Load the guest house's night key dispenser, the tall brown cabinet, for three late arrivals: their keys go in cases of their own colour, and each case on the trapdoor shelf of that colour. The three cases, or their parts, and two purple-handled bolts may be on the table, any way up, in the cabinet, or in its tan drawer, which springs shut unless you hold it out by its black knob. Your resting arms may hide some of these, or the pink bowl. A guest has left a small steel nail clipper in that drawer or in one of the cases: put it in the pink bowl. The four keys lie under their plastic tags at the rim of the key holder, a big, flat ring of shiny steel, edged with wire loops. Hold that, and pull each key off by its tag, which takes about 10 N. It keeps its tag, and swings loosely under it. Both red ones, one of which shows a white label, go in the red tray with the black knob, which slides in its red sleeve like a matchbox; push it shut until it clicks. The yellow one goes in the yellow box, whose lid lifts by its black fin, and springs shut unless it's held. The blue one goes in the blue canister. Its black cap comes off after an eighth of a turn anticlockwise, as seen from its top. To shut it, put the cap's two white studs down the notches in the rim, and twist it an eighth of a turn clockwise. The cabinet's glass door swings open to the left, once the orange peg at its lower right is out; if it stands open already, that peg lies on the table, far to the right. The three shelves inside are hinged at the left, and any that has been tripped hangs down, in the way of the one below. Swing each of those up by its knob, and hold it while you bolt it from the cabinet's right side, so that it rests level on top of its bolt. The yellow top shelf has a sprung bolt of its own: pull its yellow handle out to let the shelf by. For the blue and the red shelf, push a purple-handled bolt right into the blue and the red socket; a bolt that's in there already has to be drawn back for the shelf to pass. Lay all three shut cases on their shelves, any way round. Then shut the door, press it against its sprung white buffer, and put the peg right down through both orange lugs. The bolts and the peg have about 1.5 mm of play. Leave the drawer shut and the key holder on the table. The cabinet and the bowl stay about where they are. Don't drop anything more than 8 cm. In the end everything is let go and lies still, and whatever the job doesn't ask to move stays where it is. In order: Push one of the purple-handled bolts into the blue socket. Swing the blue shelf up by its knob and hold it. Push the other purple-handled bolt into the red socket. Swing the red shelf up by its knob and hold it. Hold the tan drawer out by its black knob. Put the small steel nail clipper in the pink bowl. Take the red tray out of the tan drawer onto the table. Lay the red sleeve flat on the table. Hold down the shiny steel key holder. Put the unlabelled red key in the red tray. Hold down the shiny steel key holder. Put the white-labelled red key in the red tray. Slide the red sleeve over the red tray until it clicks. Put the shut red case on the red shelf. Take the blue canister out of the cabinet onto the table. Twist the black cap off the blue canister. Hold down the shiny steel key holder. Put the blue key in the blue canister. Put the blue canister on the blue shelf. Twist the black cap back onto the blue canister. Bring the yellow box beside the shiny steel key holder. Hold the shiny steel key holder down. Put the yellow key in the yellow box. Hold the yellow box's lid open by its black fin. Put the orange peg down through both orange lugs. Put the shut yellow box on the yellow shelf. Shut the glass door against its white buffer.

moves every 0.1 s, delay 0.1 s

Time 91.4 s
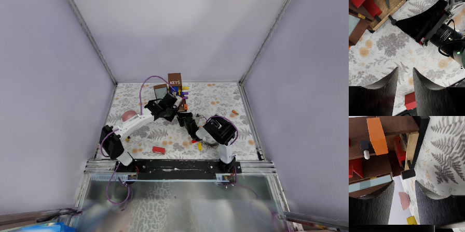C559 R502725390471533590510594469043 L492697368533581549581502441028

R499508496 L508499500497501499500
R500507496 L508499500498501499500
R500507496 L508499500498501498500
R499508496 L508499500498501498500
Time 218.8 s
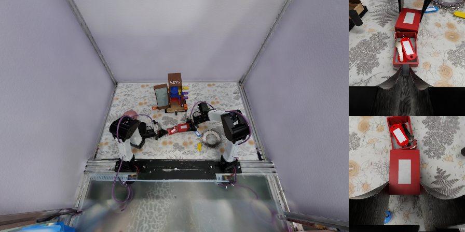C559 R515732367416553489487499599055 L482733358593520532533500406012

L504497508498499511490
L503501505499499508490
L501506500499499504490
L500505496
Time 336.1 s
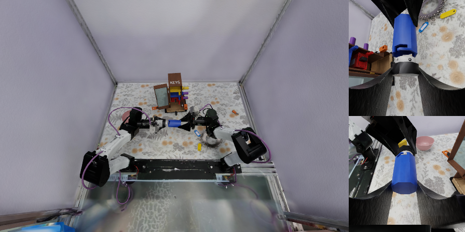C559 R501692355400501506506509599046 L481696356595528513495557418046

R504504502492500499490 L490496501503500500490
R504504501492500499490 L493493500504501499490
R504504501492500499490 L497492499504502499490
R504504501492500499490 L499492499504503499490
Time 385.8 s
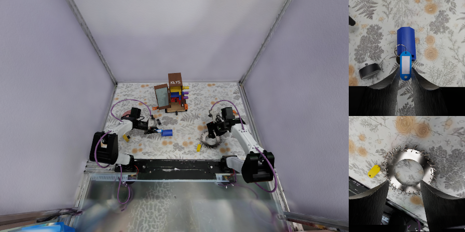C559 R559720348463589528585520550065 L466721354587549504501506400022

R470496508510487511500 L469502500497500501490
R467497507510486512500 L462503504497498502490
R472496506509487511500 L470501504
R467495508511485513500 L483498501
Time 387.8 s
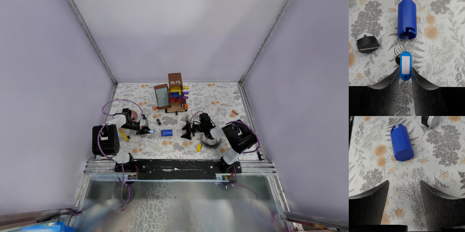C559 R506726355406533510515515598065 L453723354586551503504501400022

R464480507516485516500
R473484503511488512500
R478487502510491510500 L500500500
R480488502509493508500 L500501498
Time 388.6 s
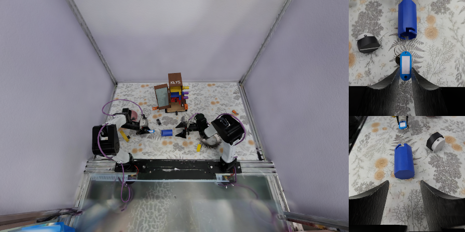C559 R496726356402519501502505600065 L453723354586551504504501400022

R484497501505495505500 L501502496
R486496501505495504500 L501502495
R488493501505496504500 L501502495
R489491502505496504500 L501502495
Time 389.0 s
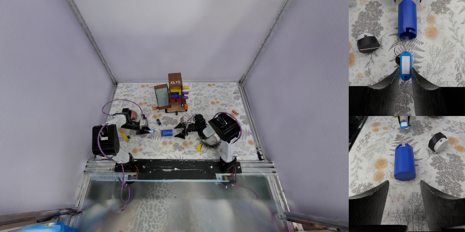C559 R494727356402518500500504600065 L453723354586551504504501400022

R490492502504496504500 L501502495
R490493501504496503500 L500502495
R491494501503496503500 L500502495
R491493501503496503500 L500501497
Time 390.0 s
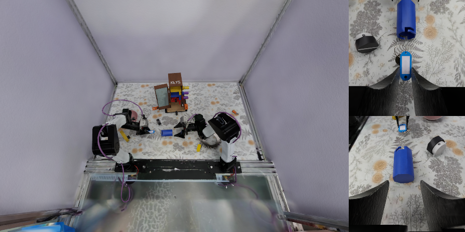C559 R494726356401516500500503600065 L453724354586551503504500400022

R492495500503497502500
R492495500503497502500
R492495500503497502500
R492495500503497502500
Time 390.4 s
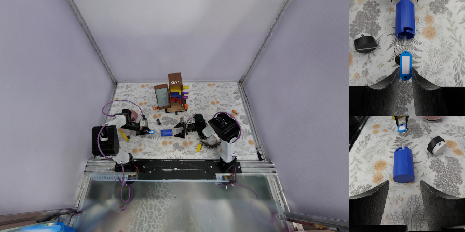C559 R494726356401516499500503600065 L453724353586551503504500400022

R492495500503497502500
R493495501503497502500
R495496501502498502500
R498498501
hold
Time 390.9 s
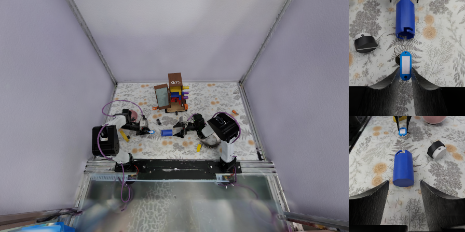C559 R492725356401515498498501600065 L453724353586551503504500400022

hold
hold
R494507499 L504508496499501505490
R489515498 L508515493498501511490
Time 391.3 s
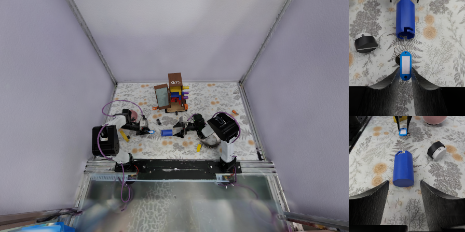C559 R492725356401515498498500600065 L453724353586551504504501400022

R486520497 L510518493498501514490
R487518498 L510516498498500515490
R489511503 L505513505499497514490
R492503507503503501500 L501510506499496510490
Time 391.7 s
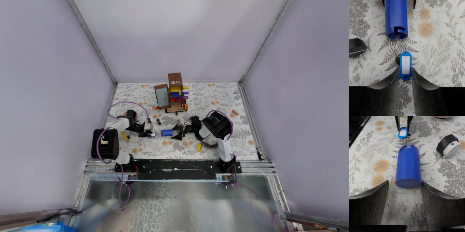C559 R488732354401515494494503600065 L456728350579561500500500400022

R495499508503503501500 L503507505499497508490
R498498507502503501500 L505505505499497507490
R499499506501503500500 L508504504499498506490
R500500505501503500500 L509502504499498504490
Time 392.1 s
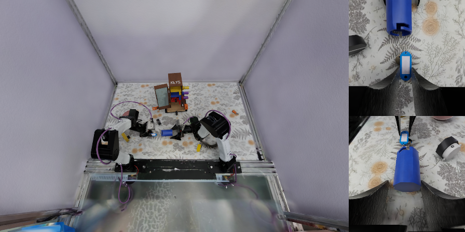C559 R487732354401514494494501600065 L456730351574567501502499400022

R500501505 L509501505500498503490
R500501505 L510499505
R500501505 L509499504
R500501505 L507499504
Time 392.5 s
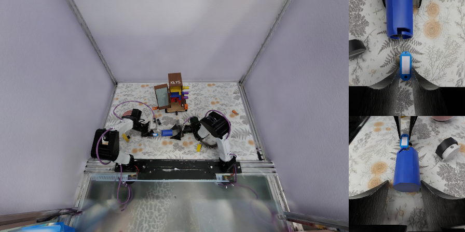C559 R486732354401514494494500600065 L458731351572569501502499400022

R500501504 L504499504
R500501505 L503499503
R500501505500503499500 L503499502
R500501504 L503499502
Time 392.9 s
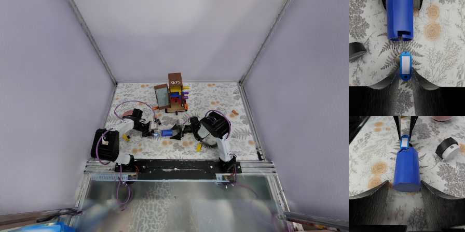C559 R486732354401514494494500600065 L459731352572569501503499400022

R500501505500503499500 L503499502
R500501505500503499500 L503499502
R500501504 L502499502
R500501504 L502499502
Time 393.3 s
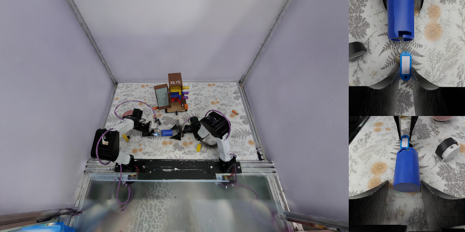C559 R486732354401514494494500600065 L459731352572570502503499400022

R501502504 L501499502
R500502504 L501499502
R500502504
R500501504
R500502504
R501502504
R500502504
R500502504
R500501504
R500501504
R501502504
R500501504
R500501504
R500501504
R500501504
R500501504
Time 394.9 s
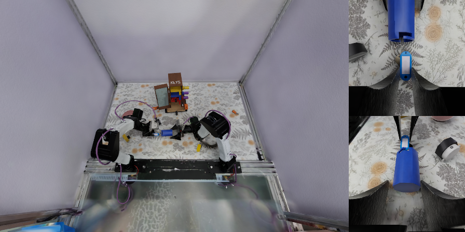C559 R486732354401514494494500600065 L460731352572570502503499400022

R500501504
R501501502
hold
hold
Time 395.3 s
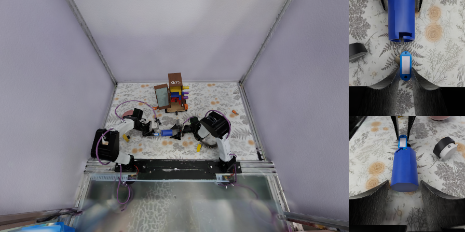C559 R486732355401514496496500600065 L460731352572570502503499400022

hold
hold
hold
hold
hold
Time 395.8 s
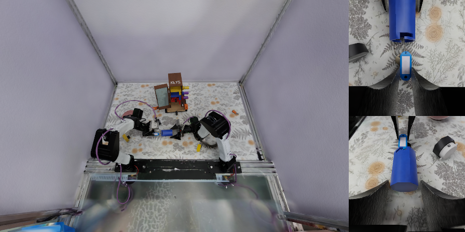C559 R486732355401515497497500600065 L460731352572570502503499400022

hold
hold
hold
R500499500500500501460
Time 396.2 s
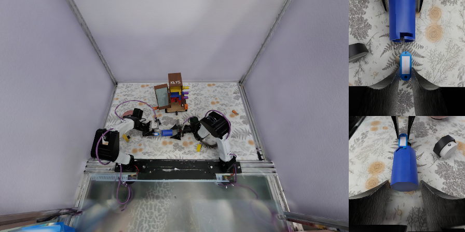C559 R487733355401515497497501600065 L460731352572570502503499400022

R500499500500500501460
R500499500501500501460
R500499500501500501460
R500499500501500501460
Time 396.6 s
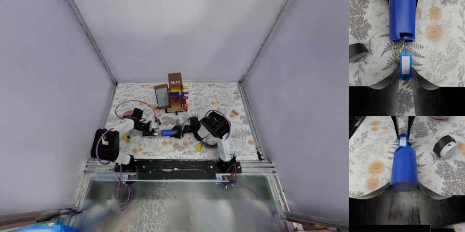C559 R487733355401515497497501600046 L460731352572570502503499400022

R500499500501500501460
hold
hold
hold
hold
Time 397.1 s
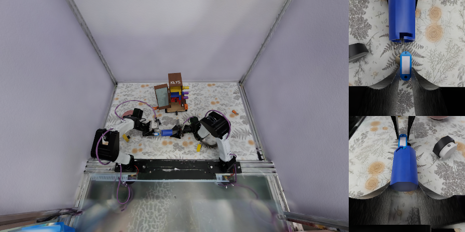C559 R486732355401514497497500600046 L460731352572570502503499400022

hold
R501502499
R501503499
R501503499
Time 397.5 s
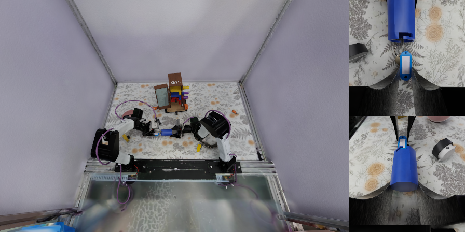C559 R486732356401514497497498600046 L460731352572570502503499400022

R501503499
R501503499
R501503499
R501503499
R501503499
R501503499
R501502499
R501502499
hold
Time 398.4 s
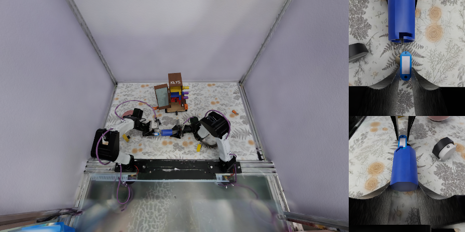C559 R486732356401514497497499600046 L460731352572570502503499400022

hold
L502499501
L505499502
L507499502
L508499503
L508499504
L508499506
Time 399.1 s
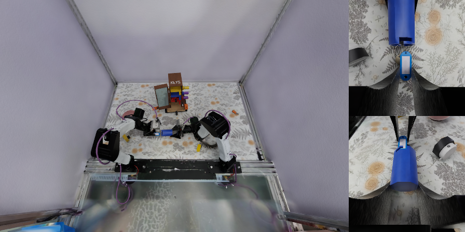C559 R486732355401514497497499600046 L462731352572570501502499400022

L509499505
L509500503
L508500502
L507500502
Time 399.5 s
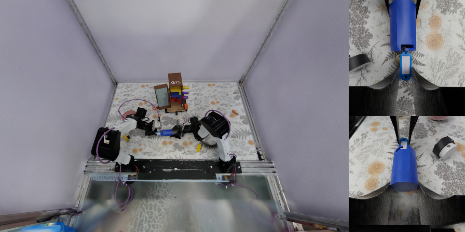C559 R486732355401514497497499600046 L465730353572570501502499400022

L507501501
L507501501
L508501501
L508501501
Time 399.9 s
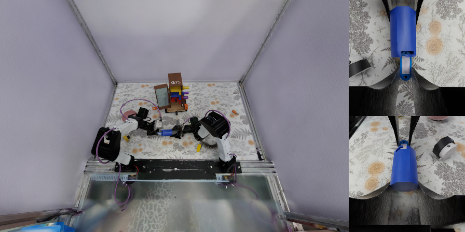C559 R486732355401514497497499600046 L467730353572570501502499400022

L507501501
L507501501
L507501501
L507501501
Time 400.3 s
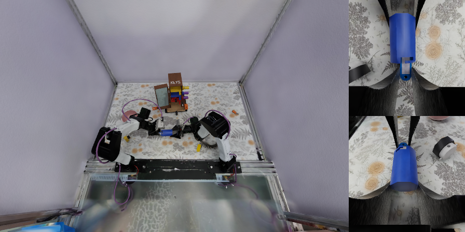C559 R486732355401514497497499600046 L470730353572570501502499400022

L504502501
L502502502
L500502502
hold
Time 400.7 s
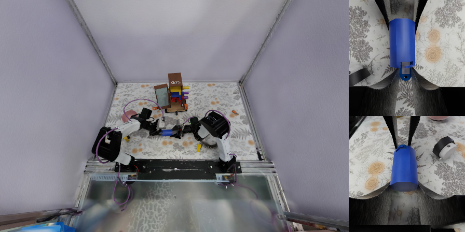C559 R486732355401514497497499600046 L472730353572570501502499400022

hold
hold
hold
hold
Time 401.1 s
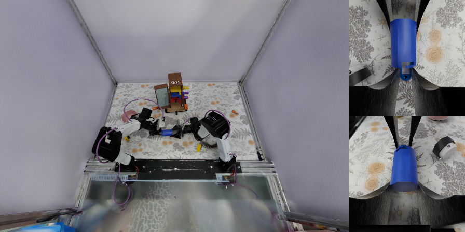C559 R486732355401514497497499600046 L472730354572570502503499400022

L499501499
L499502498
L499502498
L499501498
L499502497
L499502497
L499502497
L499502497
L499502497
L499502497
L499502497
L499502497
L499502497
L499502497
L499501498
L499501498
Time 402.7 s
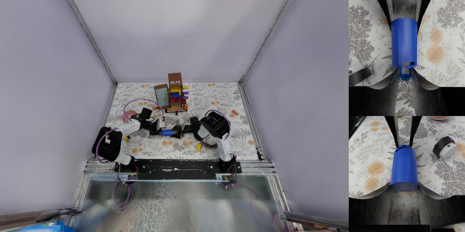C559 R487732355401514497497499600046 L472730354572570502503500400022

hold
hold
L498507496499500500490
L497514492497500500490
L497517493
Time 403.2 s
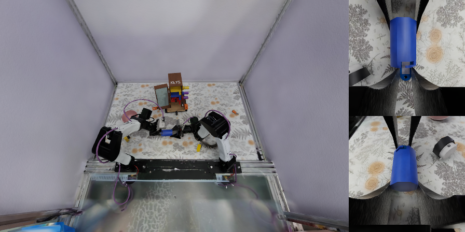C559 R487733355401514497497500600046 L471732353571570502503499400022

L499515496
L499513495
L498512495497500501490
L497512495497500502514
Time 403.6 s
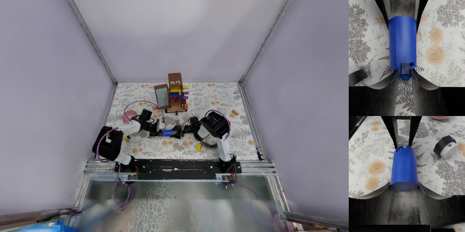C559 R487733355401514496496500600046 L472733353573568502503500400022

L496512495497500503509
L496512494497500503508
L497506496
L498502499
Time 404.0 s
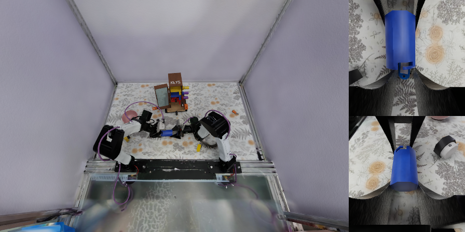C559 R487733355401514496496500600046 L471735352572570501503498400031

L498502499
L498503498
L499503498
L499502498
L490501501500500492500
L480499504501499484500
L472499502500499476500
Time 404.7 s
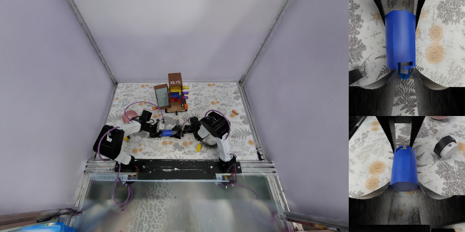C559 R487733355401514496496500600046 L470735352574567502504498400031

L471499499500500473500
L484499494501503479500
L495499490500505487500
L500500489500505495479
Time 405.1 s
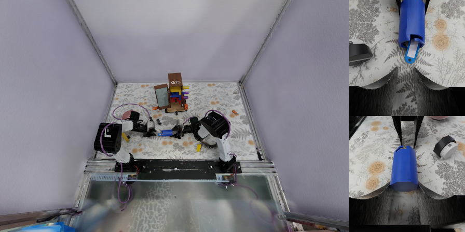C559 R487733355401514497496500600046 L462735355587549506508499400030

L502500490498503497479
L501500492497502497485
L501500493497501498500
L501500493497501498500
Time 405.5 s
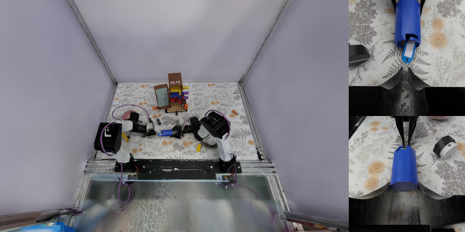C559 R487733355401514497497500600046 L462735354588548505505500400009

L501500493497501498500
L501500493497501498500
L501500493497501498500
L501500493497501498500
L505503495498502498500
L510506497
L516505498500502498500
L519505499
L521504500
L520504502
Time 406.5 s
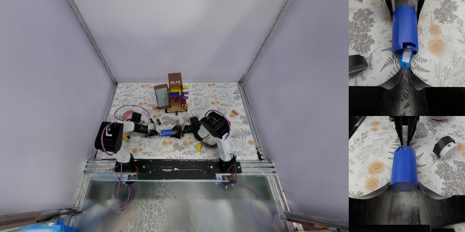C559 R487733355401514497497500600046 L467735354590544502502501400009

L520504504499497503500
L519504505500496503500
L512504505500496503500
L507504504500496503500
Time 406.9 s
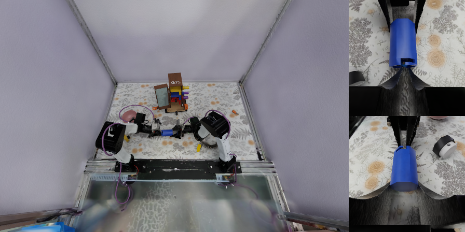C559 R487733356401514497497500600046 L473735354590544502502500400009

R498499499 L505504502500498503500
R498499499 L504504500500499503500
R497499499 L504504500501500503500
R497499499 L504504500501500503500
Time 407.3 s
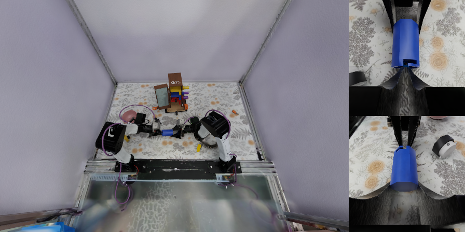C559 R487733356401514497497500600046 L473735355590544504505499400009

R497499499 L494497503502500503500
R498499499 L484489507503500502500
R498499499 L478473506502500502500
R498499500 L474457505
L478458508504494497540
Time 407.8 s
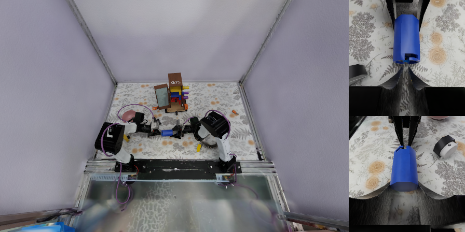C559 R487733355401514497496500600046 L469733355589546504505498400009

L483467508504488492540
L487480512502483487540
L490486519502480485518
L493483533505478484514
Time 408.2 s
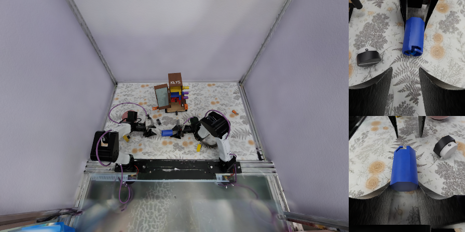C559 R487733355401514497497500600046 L463726356589542516518499402056

L495477544509477483505
L497475539510484487500
L497474539511484488500
L496476537510485490500
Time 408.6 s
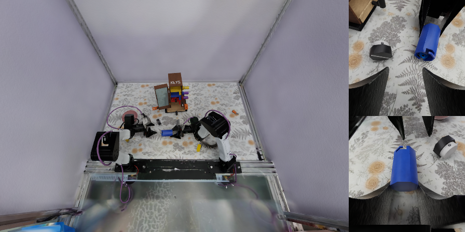C559 R487733355401514497497500600046 L462726363589532533536496407066

L494481534509484490500
L494483530508486493500
L496485527509489495500
L498487524509491497500
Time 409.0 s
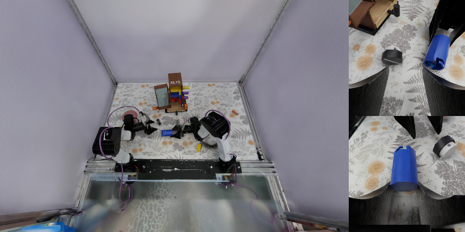C559 R487733355401514497497500600046 L462724368587524543545495411066

L499492521508493497500
L501495518506493498500
L502495517507494498500
L503493517507494498500
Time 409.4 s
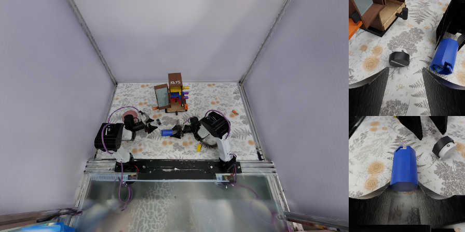C559 R487733356401514497497499600046 L461725372585521548550495413066

L502493516507495498500
L500491514507495499500
L499489512507496499500
L499488511506496500500
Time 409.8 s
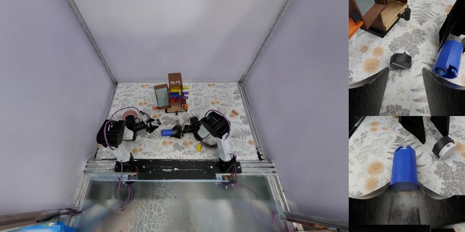C559 R487733356401514497497499600046 L462726374585520550551495414066

L499490510505497500500
L499491509505497500500
L499491509505497500500
L499491509505497500500
L499491509505497500500
L499491509505497500500
L499491508505497500500
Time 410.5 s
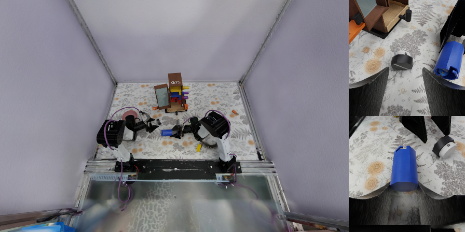C559 R487733356401514497497500600046 L462726374584519550552496415066

L499491507504498500500
L499492506504498499500
L499493505503499499500
L499493505503499500500
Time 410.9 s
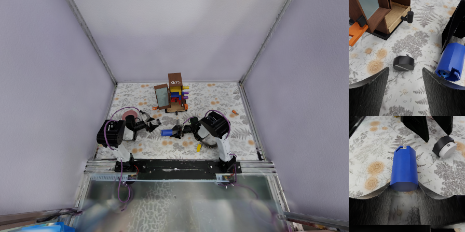C559 R487733356401514497497500600046 L462725375584518552553498415066

L499495504
L500496503
L500496503
L499496504
L499496504
L499496503
L500496503
L500496503
L499496503
L499496503
L499496503
L500496503
L500496503
L500496503
L499496503
L500496503
L500496503
L500496503
L500496503
L500496503
L500496503
L500496502
L500496502
L500496502
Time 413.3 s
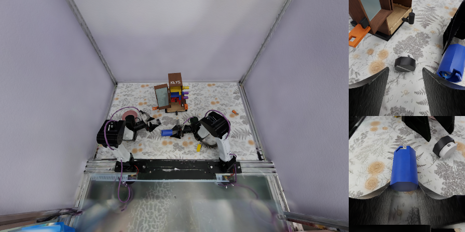C559 R487733355401514497497500600046 L462725376583518553554499416066

L500497502
L500498502
L500498502
L504503505
L507507507
L508510509502501499500
L505509509
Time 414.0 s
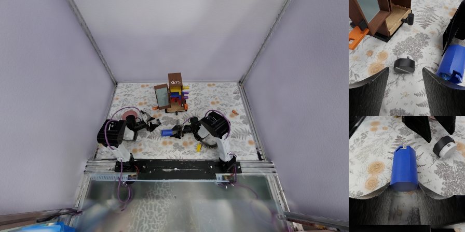C559 R487733355401514497497500600046 L464726376583518552553499415066

L504506509
L504502509
L505503508
L505506507
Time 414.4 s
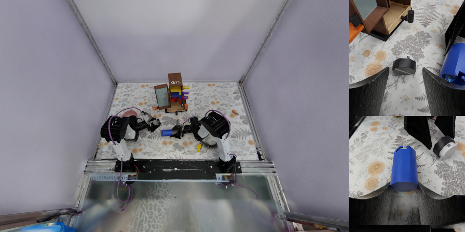C559 R487733355401514497497500600046 L465728377584517552553500415066

L505507506
L504506506500500499500
L502503506
L501501506
